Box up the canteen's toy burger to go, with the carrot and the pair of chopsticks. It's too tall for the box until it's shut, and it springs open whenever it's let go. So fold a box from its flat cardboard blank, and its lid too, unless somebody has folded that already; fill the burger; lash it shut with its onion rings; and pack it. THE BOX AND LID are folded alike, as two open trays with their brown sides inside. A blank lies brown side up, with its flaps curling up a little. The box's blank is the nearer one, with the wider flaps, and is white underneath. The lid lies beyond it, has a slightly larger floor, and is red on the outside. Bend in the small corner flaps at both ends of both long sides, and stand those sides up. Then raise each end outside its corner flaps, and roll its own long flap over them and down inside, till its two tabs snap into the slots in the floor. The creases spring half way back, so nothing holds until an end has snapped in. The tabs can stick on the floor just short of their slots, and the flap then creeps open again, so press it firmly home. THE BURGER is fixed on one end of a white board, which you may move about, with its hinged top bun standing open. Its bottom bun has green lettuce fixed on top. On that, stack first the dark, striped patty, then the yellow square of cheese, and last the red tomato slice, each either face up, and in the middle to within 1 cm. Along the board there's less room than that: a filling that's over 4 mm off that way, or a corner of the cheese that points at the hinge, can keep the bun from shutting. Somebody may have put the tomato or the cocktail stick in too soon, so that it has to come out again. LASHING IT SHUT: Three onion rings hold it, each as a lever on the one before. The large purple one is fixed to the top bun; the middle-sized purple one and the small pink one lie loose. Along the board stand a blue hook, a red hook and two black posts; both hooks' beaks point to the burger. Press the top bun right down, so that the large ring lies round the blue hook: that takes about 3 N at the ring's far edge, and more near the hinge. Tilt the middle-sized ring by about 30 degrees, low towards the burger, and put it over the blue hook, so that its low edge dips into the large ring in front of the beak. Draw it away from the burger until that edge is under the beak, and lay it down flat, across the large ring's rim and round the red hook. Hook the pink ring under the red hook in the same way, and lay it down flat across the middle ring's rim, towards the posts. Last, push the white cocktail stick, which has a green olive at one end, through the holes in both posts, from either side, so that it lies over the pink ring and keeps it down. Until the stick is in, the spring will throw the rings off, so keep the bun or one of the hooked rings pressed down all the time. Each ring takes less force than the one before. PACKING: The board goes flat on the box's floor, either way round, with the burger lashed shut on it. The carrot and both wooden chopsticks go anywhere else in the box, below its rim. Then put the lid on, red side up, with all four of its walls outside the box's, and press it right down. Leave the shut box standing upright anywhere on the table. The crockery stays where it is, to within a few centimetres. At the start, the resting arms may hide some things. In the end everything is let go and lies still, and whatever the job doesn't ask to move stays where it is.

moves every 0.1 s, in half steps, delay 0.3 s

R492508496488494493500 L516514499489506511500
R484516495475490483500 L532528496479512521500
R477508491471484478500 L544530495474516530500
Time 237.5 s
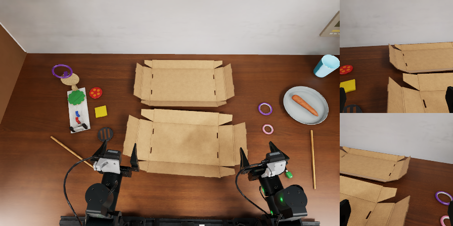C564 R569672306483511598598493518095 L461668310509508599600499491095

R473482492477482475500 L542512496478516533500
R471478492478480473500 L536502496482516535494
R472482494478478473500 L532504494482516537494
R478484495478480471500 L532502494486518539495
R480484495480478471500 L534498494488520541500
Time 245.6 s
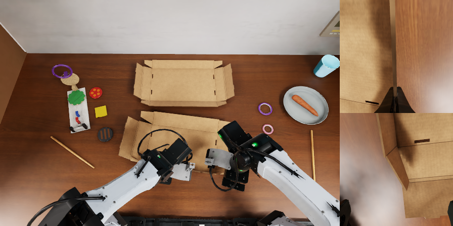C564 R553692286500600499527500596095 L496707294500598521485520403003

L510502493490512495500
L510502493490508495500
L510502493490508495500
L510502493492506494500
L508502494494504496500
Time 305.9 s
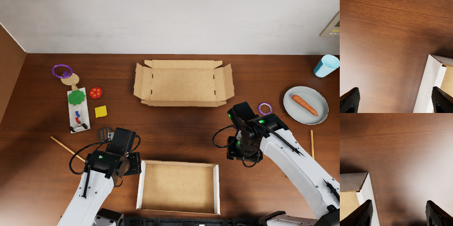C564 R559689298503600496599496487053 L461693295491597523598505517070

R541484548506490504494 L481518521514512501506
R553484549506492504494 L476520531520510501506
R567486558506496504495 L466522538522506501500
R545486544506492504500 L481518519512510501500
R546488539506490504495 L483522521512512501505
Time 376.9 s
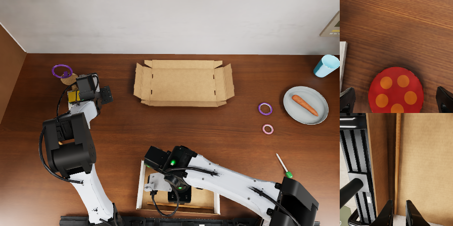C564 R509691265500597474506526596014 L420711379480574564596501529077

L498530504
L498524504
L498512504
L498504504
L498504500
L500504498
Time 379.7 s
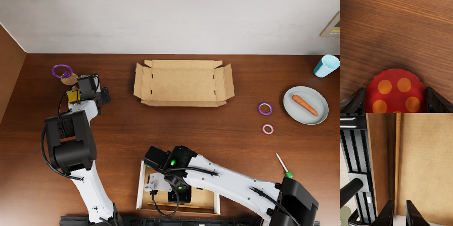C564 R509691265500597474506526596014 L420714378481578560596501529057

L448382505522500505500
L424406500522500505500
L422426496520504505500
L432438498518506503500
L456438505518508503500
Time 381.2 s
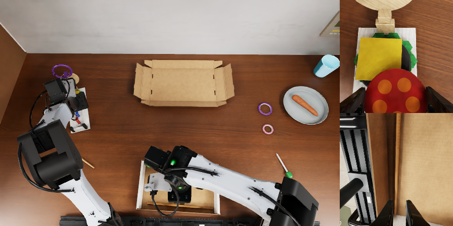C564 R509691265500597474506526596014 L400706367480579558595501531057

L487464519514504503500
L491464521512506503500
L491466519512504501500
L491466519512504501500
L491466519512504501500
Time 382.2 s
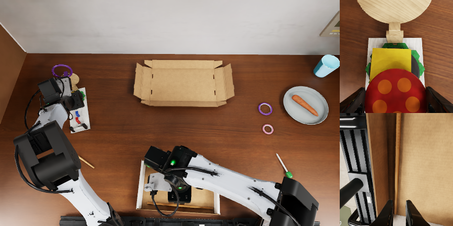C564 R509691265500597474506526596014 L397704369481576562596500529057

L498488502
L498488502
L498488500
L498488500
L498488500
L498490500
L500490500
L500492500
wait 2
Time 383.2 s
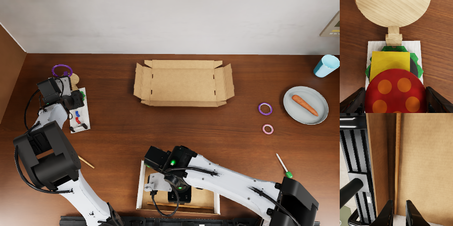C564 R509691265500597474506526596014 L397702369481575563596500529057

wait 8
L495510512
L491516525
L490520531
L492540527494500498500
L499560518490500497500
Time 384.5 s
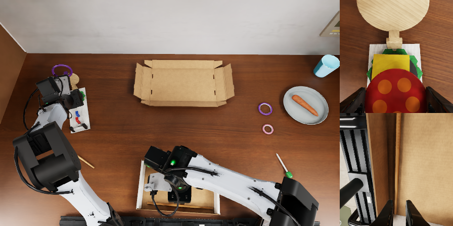C564 R509691265500597474506526596014 L396700370481574564596500529057

L501562514488500495500
L502554506490500497500
L504552502490500497500
L506556500490500497500
L506562500492500496500
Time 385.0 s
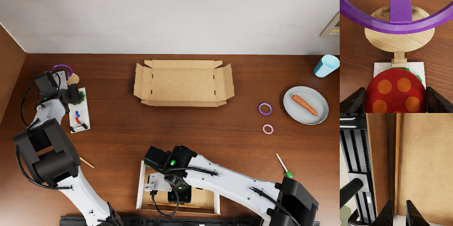C564 R509691265500597474506526596014 L393699375479572566596501529057

L506562500492500496500
L508558496490500497500
L510558493488500495500
L510558493490500495500
L510556493490500495500
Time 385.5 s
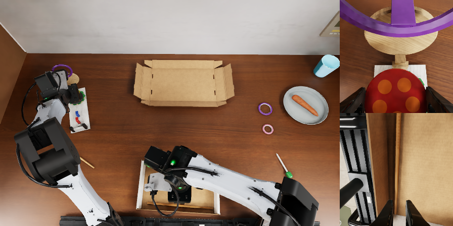C564 R509691265500597474506526596014 L393700376479572567596501529057

L510556493490500495500
L508548494490500497500
L506528496494500498500
L506510498
L506504500
L506502500
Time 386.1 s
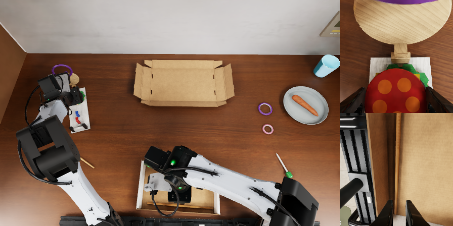C564 R509691265500597474506526596014 L393706375480575564596501529057

L506504500
L504504498
L502502498
L502504498
L502502498
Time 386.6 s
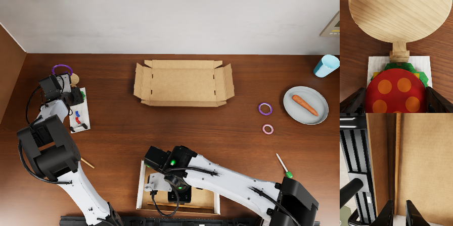C564 R509691265500597474506526596014 L394707376480575563596501529057

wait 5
R508496528498500504500 L500500500500500500517
R515492557496500508500 L500500500500500500517
R521490579495500512500 L500500500500500500510
R509488560495496514500
R505488558495490516507 L500488498
R508488562493490516507 L500478496
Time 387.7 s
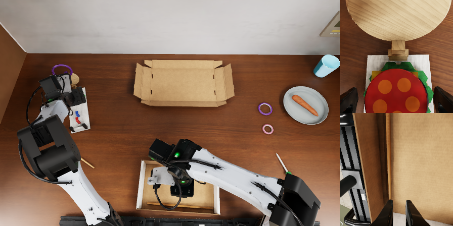C564 R511691271498596474509526596014 L394707375480575563596501529073

R510488576493490518500 L500466494
R507490558495492516500 L498460500
R511490555497490518500 L496444502506500502500
R518490561499492520500 L494430504508500504500
R522490573499492522500 L492416506510500505500
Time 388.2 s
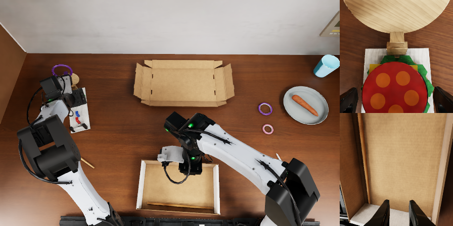C564 R516690286491595471509530595020 L395709374481577561596500529073

R517492557499492516500 L491414513512500505500
R519494553501490518507 L490408507514500507500
R525496557501492520507 L492406500514500507500
R534496566501492522500 L494400494514500507500
R525496553501494518500 L494416492512500505500
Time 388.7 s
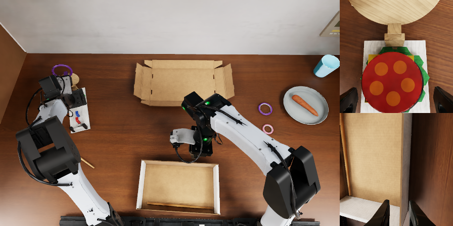C564 R522689298483594470506531595022 L396707371483580558596500529073

R527498549503492518500 L493440488506508506500
R533496552503492520500 L495460486500516504500
R544498562505494522500 L497464486500524506500
R533500550505494518500 L490454495506522508500
R535500544507494518507 L486450497506524508500
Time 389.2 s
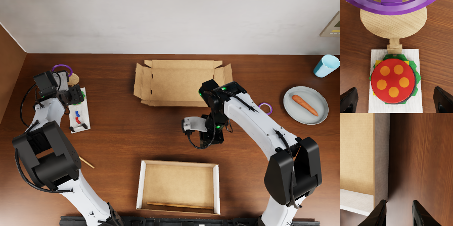C564 R531689310474592471502530595027 L397699370483579559596500527073

R539500546507494520507 L488450497504530508500
R549502553509494522500 L488446501507534510500
R541502544507494518500 L485442511511528511500
R540502538509494516500 L486450507509530512500
R546502539509494518500 L486456505507532510500
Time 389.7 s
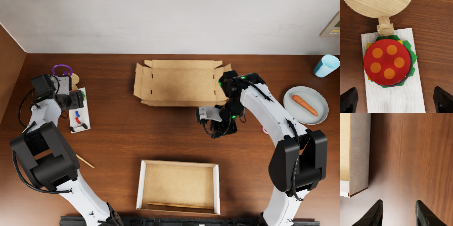C564 R543690321466591475501526596033 L398700366491582556599501513073

R555504547511494519500 L484458501507534510500
R544504538509496518500 L482462505509528510500
R546506533511494515507 L486472503506530508500
R552506533513496515507 L488478501502532508500
R562508539515496517500 L486480501502536508500
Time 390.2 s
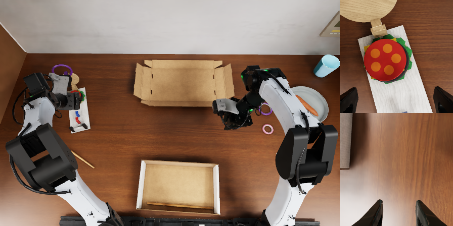C564 R554692327459589480500522597033 L399698365498583556600504498073

R550506531513498513500 L484484503504528506500
R550508529515496513500 L484486503504530506500
R554508531517496515500 L486486501502532506500
R564512534519496517500 L486486499502534506500
R554510529517498513500 L486484503504528506500
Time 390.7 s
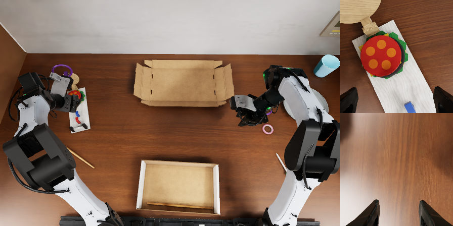C564 R567694333454587485500517599039 L399697363505585553598506482073

R554510529517496511506 L484486503504528506500
R558508533519496513506 L486486501504530506500
R562512535521496513500 L484488499504532506500
R554512525517498513500 L484486501506528506500
R527504516511496509500 L484488499504534506500
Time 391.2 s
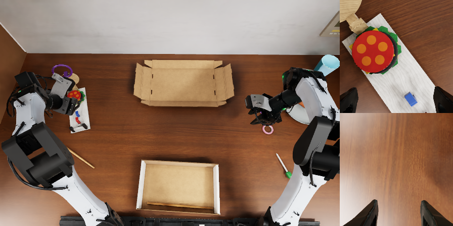C564 R579696337448585493500509600043 L400698360512588547594506466073

R505498514508496508500 L488490493500542506500
R493496510506496506500 L485492491498550508500
R493498510504498506500 L483494491501554510500
R492498508 L482494493503556510500
R492498508 L481494491503556510500
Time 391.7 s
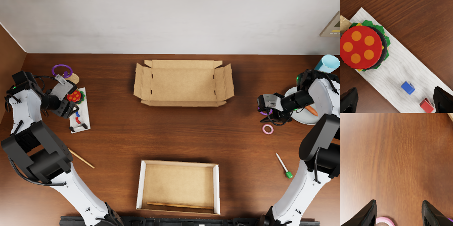C564 R589698339445584498501502600045 L401699357519590538585504448073

R494498508 L479496489501554510496
R496500506 L479498487501554512500
R496502502 L478498493503540510500
L478498493503538510500
L479498491500538508500
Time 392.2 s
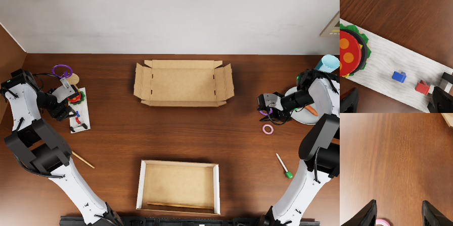C564 R588698340444583500500501600045 L402700353528593524564501423070

L481500491500534508500
L483502491500536508500
L487502487498540508500
L487502491500536506500
L486502497502526504500
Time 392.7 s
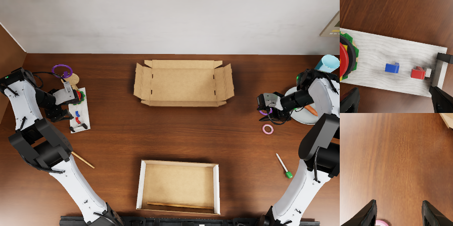C564 R588698341443582500500500600045 L400700350529595514545499411069

L488500501504516504500
L490498503506510502500
L492496502504506500500
L494496502
L492496504504504500500
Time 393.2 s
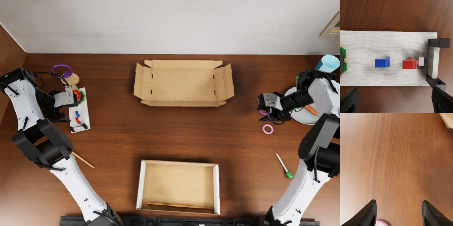C564 R588698341443582500500500600045 L399701347528596507531498405069

L496498502
hold
hold
hold
L518512503
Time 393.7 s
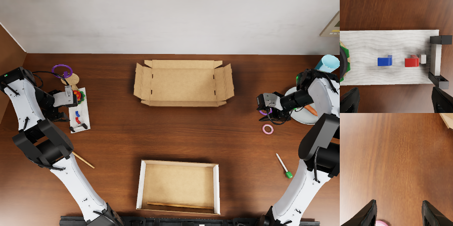C564 R588698341443582500500500600045 L399701348527596507528499404069

L530522504
L536520500
L534496504504496502500
L525478511508496506500
L517472509508494504500
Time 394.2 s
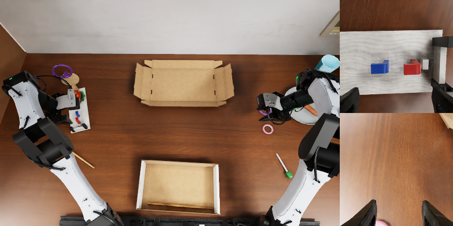C564 R588698341443582500500500600045 L400708347530595504527496404069

L510476507506494504500
L508482506506494504500
L510484503506496504500
L510484503504496502500
L510488501
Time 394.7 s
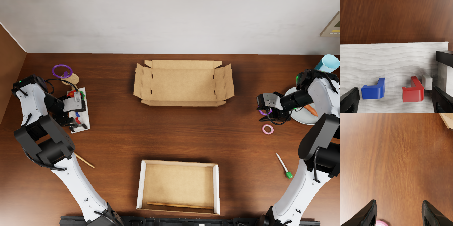C564 R588698341443582500500500600045 L403713347529595505527497404069

L510488501
L510488501
L510488501
L510488501
L510488501
L510488501
L510488501
L510488501
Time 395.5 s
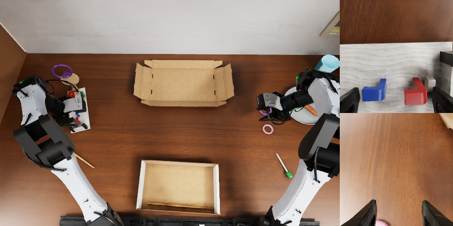C564 R588698341443582500500500600045 L403713347529596506527498404069

L508490502
L504490502
L500492502
L498492502
L496492502
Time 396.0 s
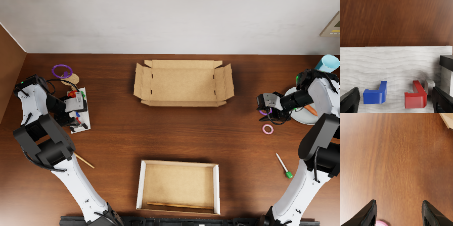C564 R588698341443582500500500600045 L404712348529596507529498404069

L496492502
L496492502
L496494502
L496496500
hold
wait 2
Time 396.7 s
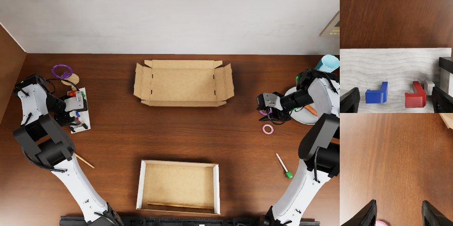C564 R588698341443582500500500600045 L405712348528596508529499404069

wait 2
L498500500500500502460
L498500500500500502460
L498500498500500500460
L498500498500500500460
L500500500500500500460
L508482500500498500490
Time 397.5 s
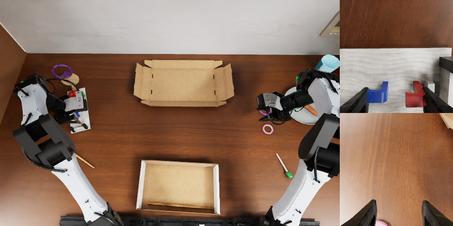C564 R588698341443582500500500600045 L405711348528596508529499404051

L514464499500494500490
L528456494500488502490
L543448489502480502490
L563452488504470502490
L576456490508462502490
L568456496510466501490
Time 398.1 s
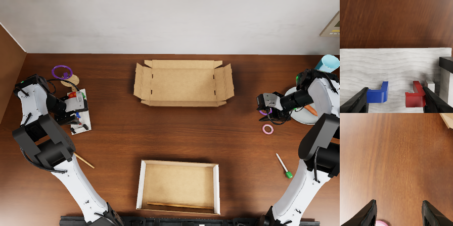C564 R588698341443582500500500600045 L408710344528596505533495406051

L570456494510462499490
L570460494510458501490
L562464494508460500490
L568464494508460500490
L568468496510456501490
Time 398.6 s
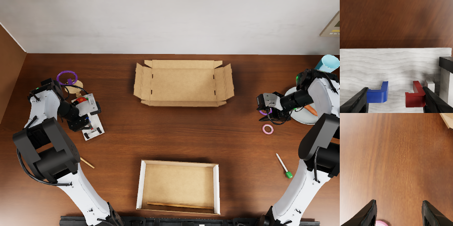C564 R588698341443582500500500600045 L420708339524596510550496413051

L560468497508460500490
L564468496508458500490
L564474502510454501490
L556474503508460502490
L562476504506462502490
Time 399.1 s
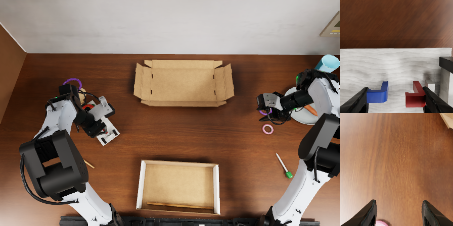C564 R588698341443582500500500600045 L435706334521597515569496427051

L563478510508464504490
L561480511508466506490
L565480514506468504490
L565480518508470506490
L565482520508472506490
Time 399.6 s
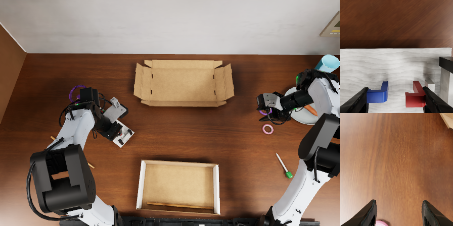C564 R588698341443582500500500600045 L449705331517597519582497443051

L569482524508472506490
L570484528508470506490
L566484530510470507490
L566484534510470507490
L566486538510470507490
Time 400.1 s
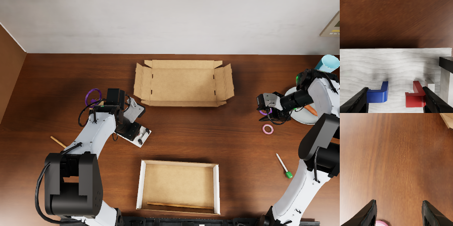C564 R588698341443582500500500600045 L466705331515597519588496453051

L565486544510470507490
L569486554512470507490
L571490556511470509490
L569492552511470509490
L571492548511470509490
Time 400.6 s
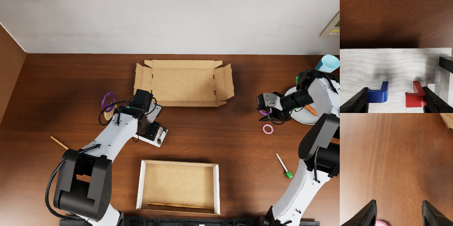C564 R588698341443582500500500600045 L483705330512597520593496463051

L571492544511470509490
L569494546511470509490
L571494548511470509490
L573494548511470509490
L571494546513470509490
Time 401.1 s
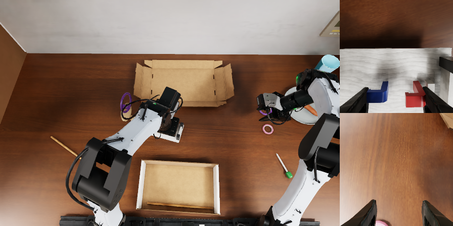C564 R588698341443582500500500600045 L500705333509597521597497474051

L575494544513472509490
L575494544513472509490
L573496544515472509490
L575498544515472509490
L574502540515472511490
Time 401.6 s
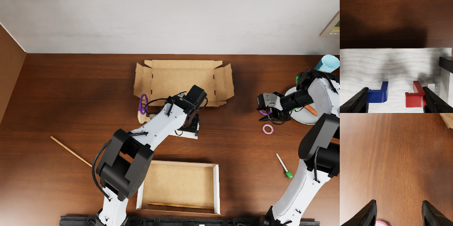C564 R588698341443582500500500600045 L517705336505598520599498486051

L570504540515474509490
L564508536517480509490
L554510533515484509490
L534508530515488509490
L528508528515490509490
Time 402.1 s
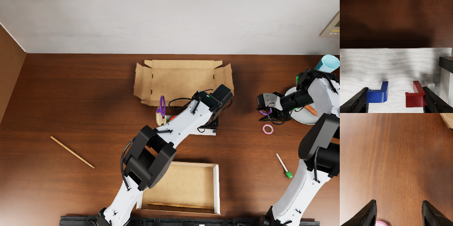C564 R588698340443582500500500600045 L534706338501598520600499498051

L522508527515492509490
L524508527515494509490
L519508523515496509490
L515508523515496509490
L509510524515496509490
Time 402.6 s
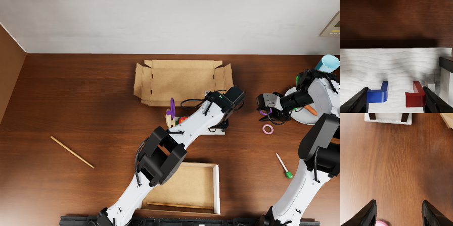C564 R588698340443582500500500600045 L543708339500598521600499502051

L503514524515496511490
L501516524515496511490
L501516526515496509490
L503510526515496509490
L501510526515498509490
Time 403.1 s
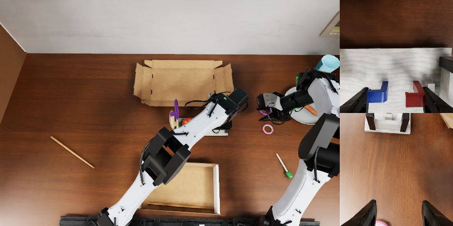C564 R588698340443582500500500600045 L545710339500598521600500502051

L499508524515498509490
L499508524513498509490
L497508522513498509490
L497508522513498509490
L495508518511498509490
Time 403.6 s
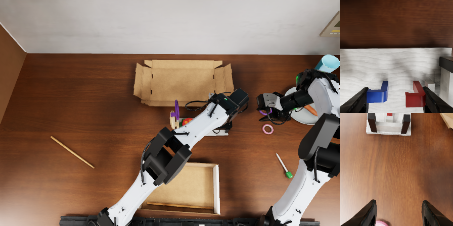C564 R588698340443582500500500600045 L545711339500598521600500503051

L495508516508498508490
L493508512506498506490
L490506507504498506490
L492506504
L492506500
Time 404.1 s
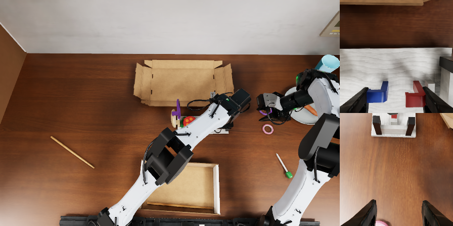C564 R588698340443582500500500600045 L546711341498597526600502503051

L494506500
L494506500
L494506500
L494506500
L496506498
